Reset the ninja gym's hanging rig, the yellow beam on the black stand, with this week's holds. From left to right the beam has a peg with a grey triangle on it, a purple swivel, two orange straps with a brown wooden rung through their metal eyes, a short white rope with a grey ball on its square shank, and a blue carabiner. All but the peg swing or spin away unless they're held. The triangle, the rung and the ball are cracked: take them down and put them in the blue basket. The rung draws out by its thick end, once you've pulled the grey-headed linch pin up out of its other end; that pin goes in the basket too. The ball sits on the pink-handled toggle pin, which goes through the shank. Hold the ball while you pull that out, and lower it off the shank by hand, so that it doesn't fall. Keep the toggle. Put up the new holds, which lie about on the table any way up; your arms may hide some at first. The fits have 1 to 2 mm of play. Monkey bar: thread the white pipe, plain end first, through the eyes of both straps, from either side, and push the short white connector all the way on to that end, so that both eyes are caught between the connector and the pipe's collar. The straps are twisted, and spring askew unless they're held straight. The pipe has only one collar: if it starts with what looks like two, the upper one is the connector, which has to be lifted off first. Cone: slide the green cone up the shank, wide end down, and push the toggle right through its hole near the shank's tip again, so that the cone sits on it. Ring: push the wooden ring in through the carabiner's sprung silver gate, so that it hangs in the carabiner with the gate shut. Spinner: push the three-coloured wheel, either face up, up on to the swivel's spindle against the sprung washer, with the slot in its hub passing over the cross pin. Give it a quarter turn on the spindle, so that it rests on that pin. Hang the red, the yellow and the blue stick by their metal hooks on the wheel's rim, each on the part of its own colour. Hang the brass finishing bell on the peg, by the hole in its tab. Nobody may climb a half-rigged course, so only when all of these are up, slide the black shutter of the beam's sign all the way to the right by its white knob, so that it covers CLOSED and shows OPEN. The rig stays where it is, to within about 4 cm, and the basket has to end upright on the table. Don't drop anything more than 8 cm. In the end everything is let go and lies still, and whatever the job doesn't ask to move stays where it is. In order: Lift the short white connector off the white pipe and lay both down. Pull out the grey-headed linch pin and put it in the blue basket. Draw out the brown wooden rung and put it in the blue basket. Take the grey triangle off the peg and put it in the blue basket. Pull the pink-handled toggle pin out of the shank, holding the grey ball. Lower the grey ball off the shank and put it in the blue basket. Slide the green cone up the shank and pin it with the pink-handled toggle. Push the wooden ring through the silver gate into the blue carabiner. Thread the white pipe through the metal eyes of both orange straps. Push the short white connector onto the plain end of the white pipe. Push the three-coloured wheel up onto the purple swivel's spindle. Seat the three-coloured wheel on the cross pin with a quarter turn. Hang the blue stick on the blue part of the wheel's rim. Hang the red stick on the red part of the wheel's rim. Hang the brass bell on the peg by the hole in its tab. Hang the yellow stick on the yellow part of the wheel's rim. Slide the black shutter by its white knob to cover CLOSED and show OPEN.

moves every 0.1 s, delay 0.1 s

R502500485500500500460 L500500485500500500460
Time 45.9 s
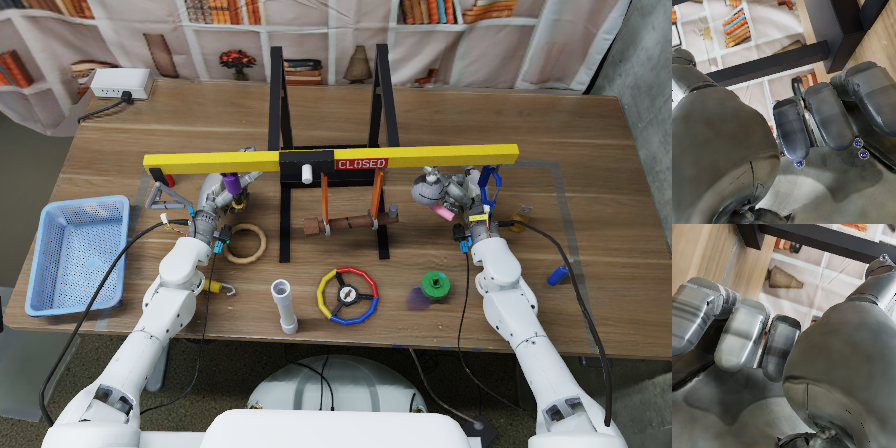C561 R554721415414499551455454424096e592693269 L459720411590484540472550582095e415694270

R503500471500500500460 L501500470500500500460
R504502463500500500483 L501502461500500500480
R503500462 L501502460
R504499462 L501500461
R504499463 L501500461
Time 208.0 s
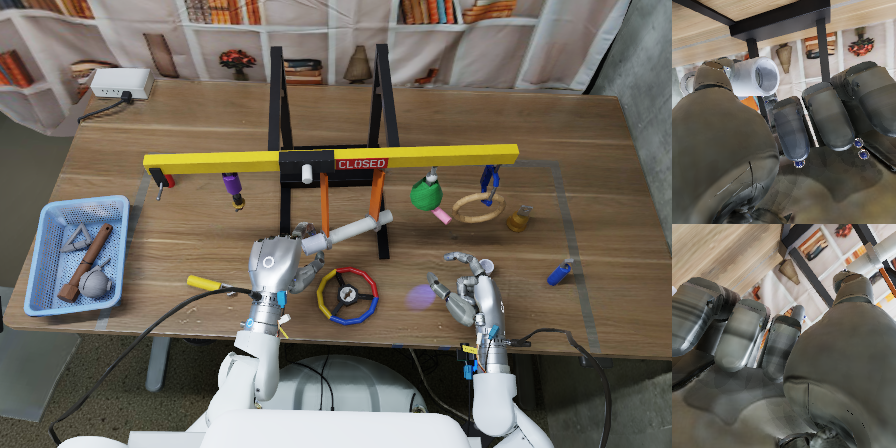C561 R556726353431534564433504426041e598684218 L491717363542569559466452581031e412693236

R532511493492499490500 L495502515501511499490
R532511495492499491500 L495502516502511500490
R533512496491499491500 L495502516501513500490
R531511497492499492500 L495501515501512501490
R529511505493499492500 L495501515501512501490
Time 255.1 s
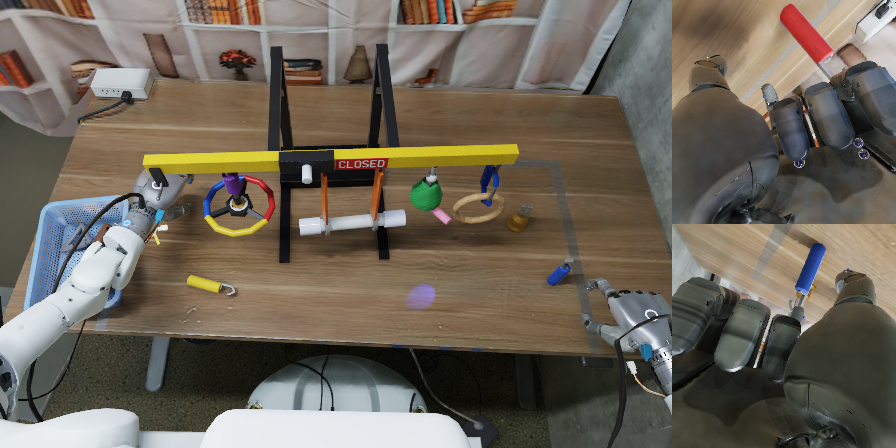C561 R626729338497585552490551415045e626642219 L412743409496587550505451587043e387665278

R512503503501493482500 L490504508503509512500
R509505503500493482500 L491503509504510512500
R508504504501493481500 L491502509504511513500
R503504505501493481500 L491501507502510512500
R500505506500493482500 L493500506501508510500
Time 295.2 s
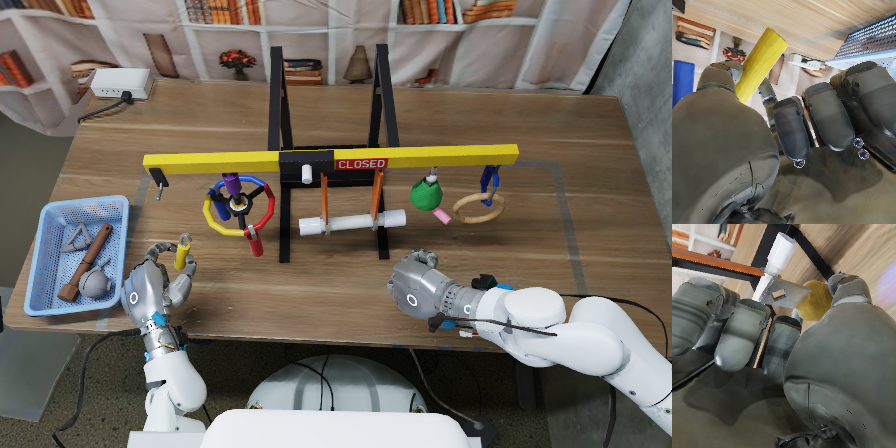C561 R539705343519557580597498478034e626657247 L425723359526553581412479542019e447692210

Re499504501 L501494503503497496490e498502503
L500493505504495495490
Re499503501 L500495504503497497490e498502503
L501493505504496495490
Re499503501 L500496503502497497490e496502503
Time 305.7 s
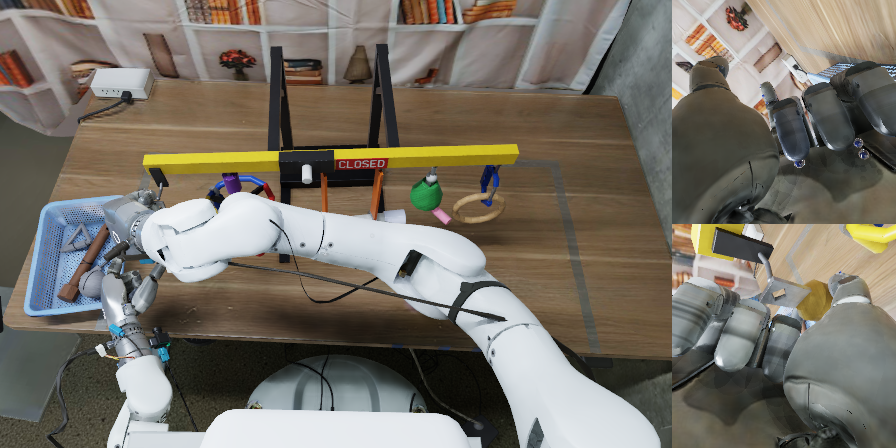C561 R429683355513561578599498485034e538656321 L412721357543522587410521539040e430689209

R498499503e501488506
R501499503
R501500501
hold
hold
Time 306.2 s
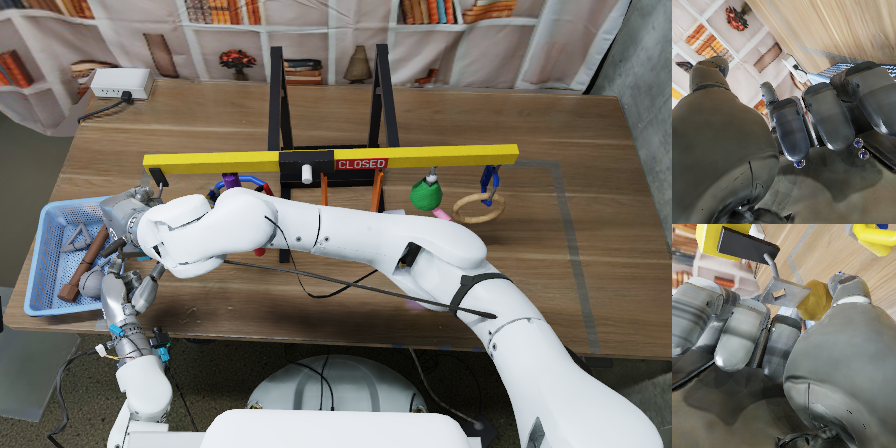C561 R428683356513561578599498485034e538653322 L412721357543522587410521539040e430689209

R501502501
R502504502
R501504503
R499502503
R499502505e503491505
R500502506e503489506
R501501508
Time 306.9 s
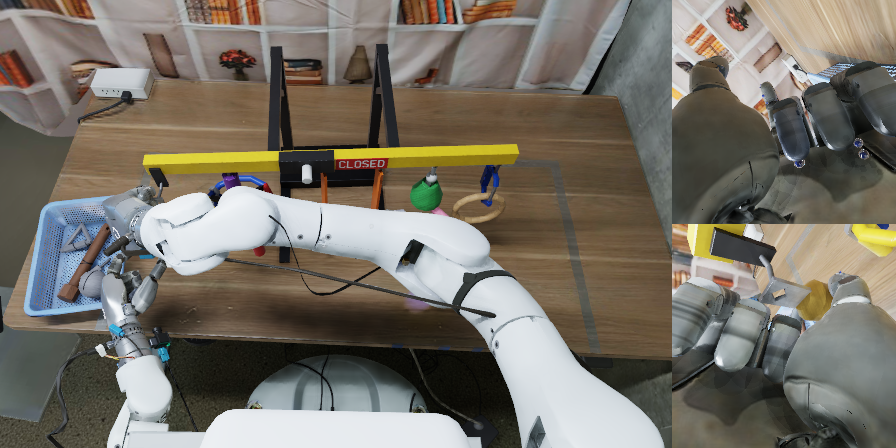C561 R428684357512561578599498486034e539652323 L412721357543522587410521539041e430689209

R500500500500500500490
R500500500
hold
hold
hold
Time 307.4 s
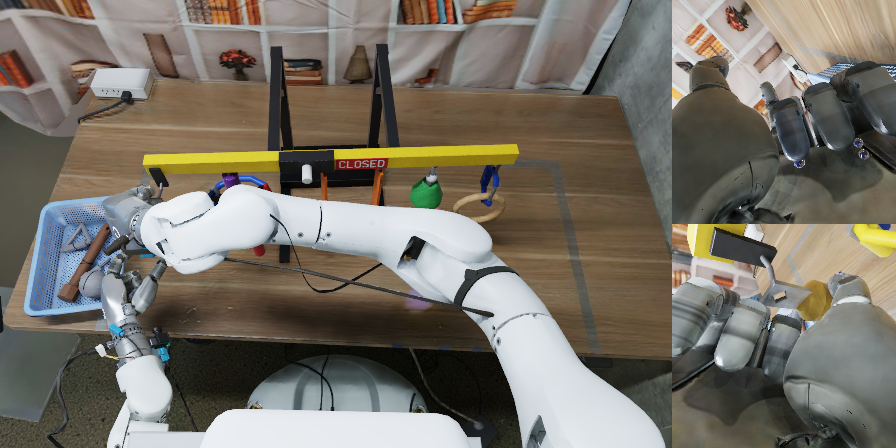C561 R428684358513561578599498486034e540651323 L412721357543522587410521539041e430689209

R501499497
R502497495
R502496493
R502495493
R501497498e503493504
R499499503e503490505
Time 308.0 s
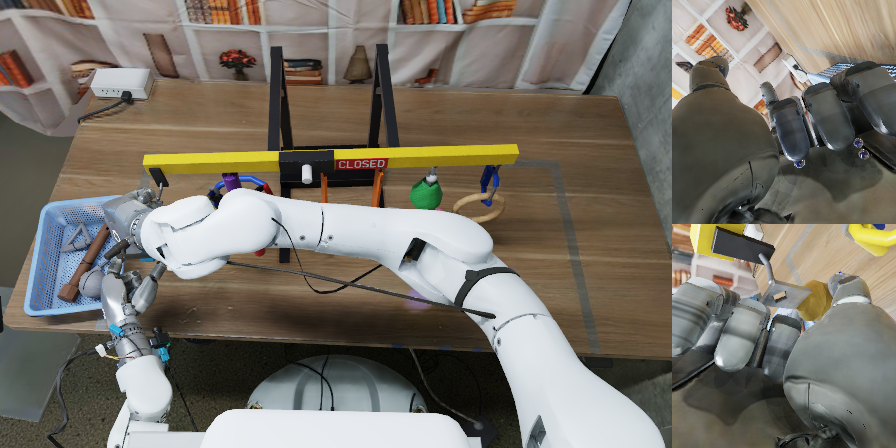C561 R429683355513562578599498486034e540650323 L412721357543522587410521539041e430689209

R500500505
R501501502
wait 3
R499500501
R499501502
R499502503
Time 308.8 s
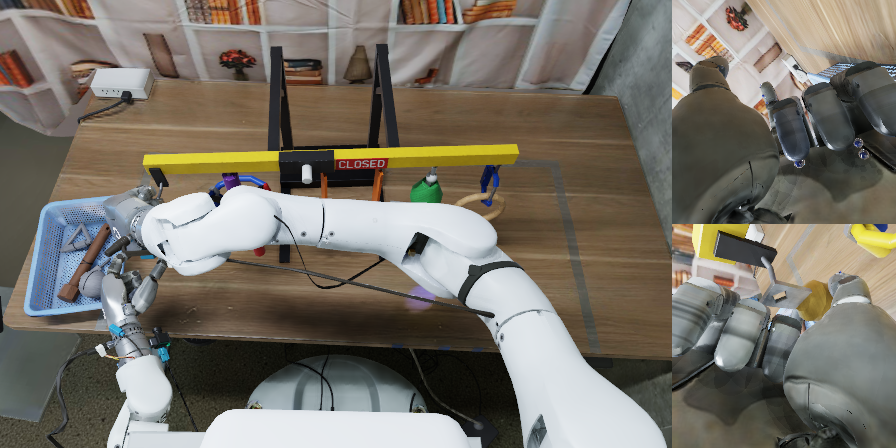C561 R429683357513561578599498486034e541648325 L412721357543522587410521539041e430689209

R499502504
R499501505
R500501506e502492503
R500501507e502492503
R500500500
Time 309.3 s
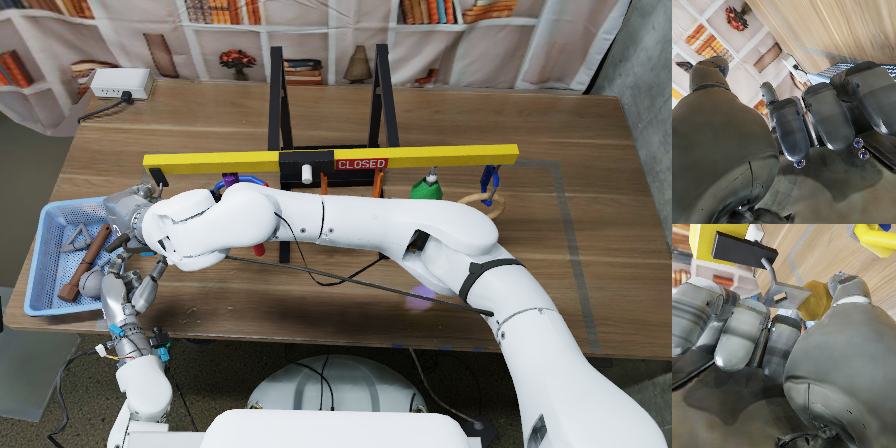C561 R428684358512561578599498486034e541647325 L412721357543522587410521539041e430689209

R500500500
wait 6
R501499500
R502498501
R501500503
R500500506
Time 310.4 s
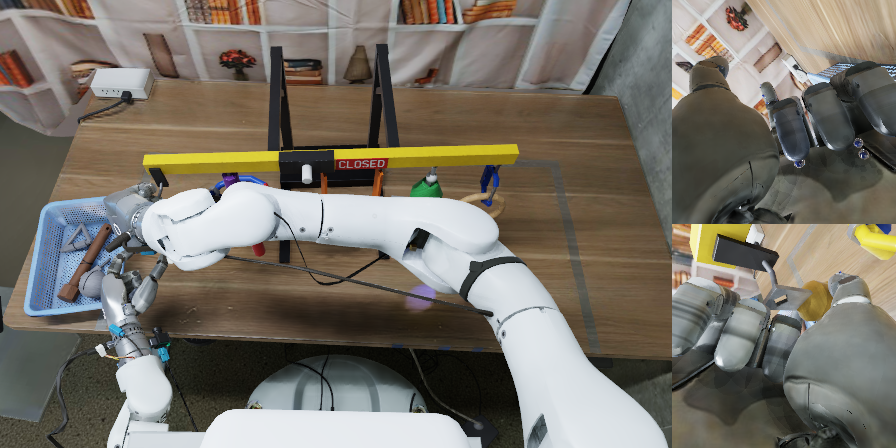C561 R428684359512561578599498486034e541646325 L412721357543522587410521539041e430689209

R501501507
R500500500
R500500500500500500490
hold
hold
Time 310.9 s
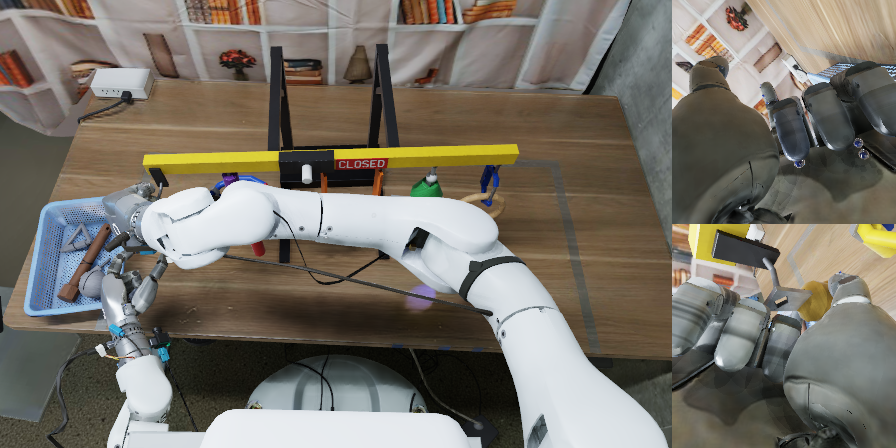C561 R427684358511562578599498487034e541646325 L412721357543522587410521539041e430689209

hold
hold
R503498498
R504497496
R503496494
R503496492
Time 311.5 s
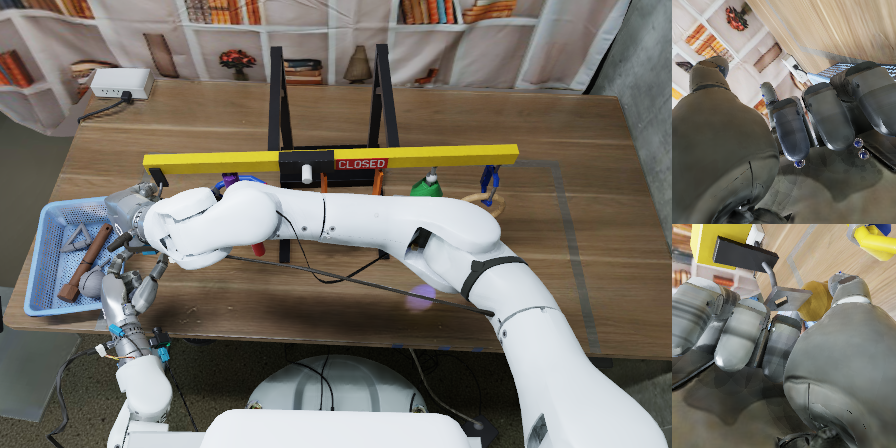C561 R429683358512561578599498487034e542646325 L412721357543522587410521539041e430689209

R502497495
R500499500
R499501503
R499501503e502493503
Re502493503
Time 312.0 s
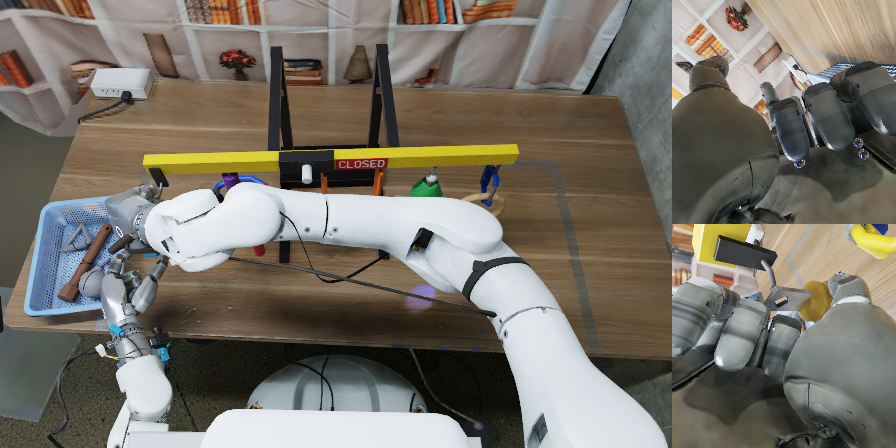C561 R429683357511562578599498487034e542646326 L412721357543522587410521539041e430689209

hold
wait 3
R500501500
R499502501
R499502503
R499501505
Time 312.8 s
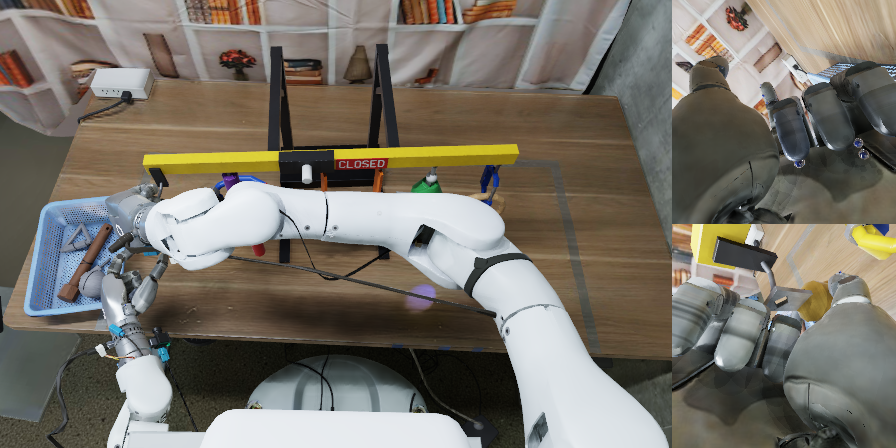C561 R429684358512562578599498487034e543645326 L412721357543522587410521539041e430689209

R499500505
R500501505
R500501507
R500500500
R500500500
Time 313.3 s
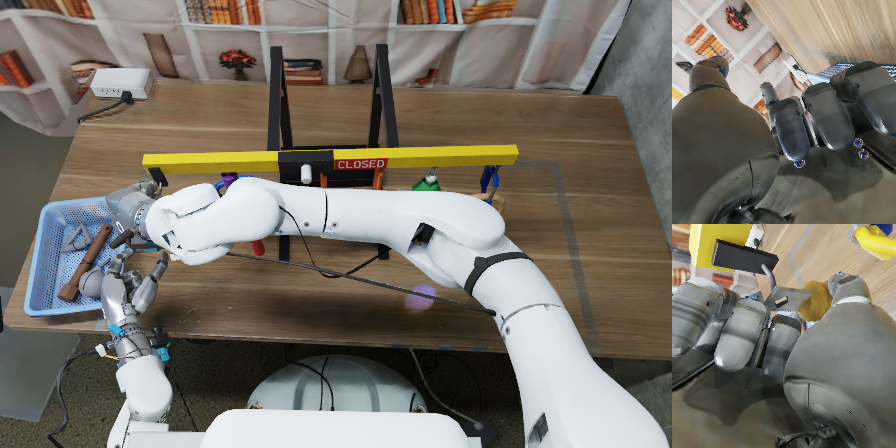C561 R428684359511562578599498487034e542644326 L412721357543522587410521539041e430689209

hold
hold
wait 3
R499501503
R499501506
R500500500
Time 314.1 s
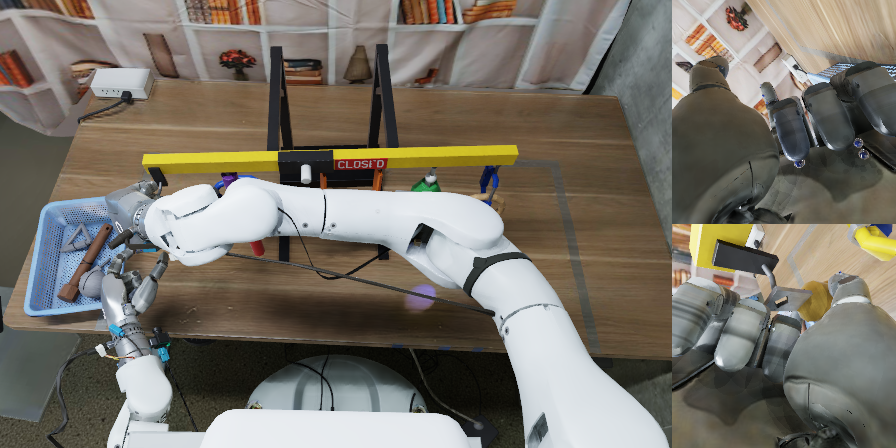C561 R428684360511562578599498487034e542644326 L412721357543522587410521539041e430689209

R500500500
hold
hold
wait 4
R501499497
R501499493
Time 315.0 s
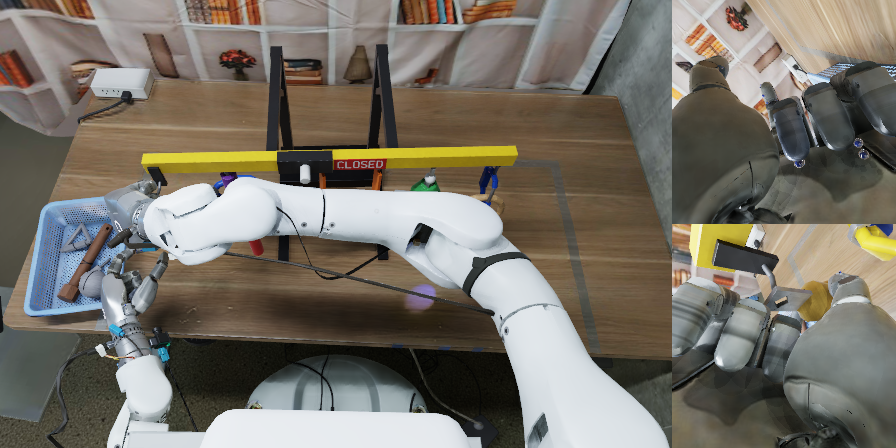C561 R428684360512561578599498487034e542644326 L412721357543522587410521539041e430689209

R501499491
R500499490
R500498492
R500499497
R499501501
